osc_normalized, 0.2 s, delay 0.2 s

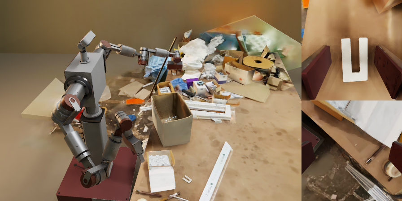R 399 -423 176, 29 1 -96, 63 -76 18, 84. L 569 907 20, -4 41 -91, 100 7 -1, 48. Camera 584 -1497 1311, -9 82 -56, 99 10 0

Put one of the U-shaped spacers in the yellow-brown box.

[0.000, 0.000, 0.000, 0.000, 0.000, 0.000, -1.00, 0.011, 0.006, 0.000, 0.000, 0.000, 0.000, -0.14]
